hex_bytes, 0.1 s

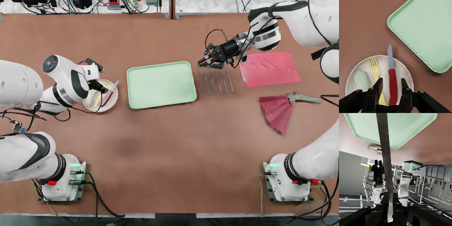R 139 791 547, -90 18 -39, 43 25 -87, 11. L -347 916 486, 20 95 24, 81 -2 -59, 39. Camera 1028, -1 93 36, 100 1 0

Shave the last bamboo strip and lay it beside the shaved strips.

82F84B78D7868467B3FFF8167F27D67FE7FF80D923
